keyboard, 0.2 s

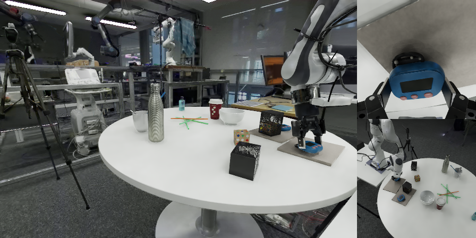R 494 265 595, 8 95 -30, 96 1 28, 78. Camera 300, 0 26 97, 100 -1 0

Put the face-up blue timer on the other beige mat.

> d1 f4 x40
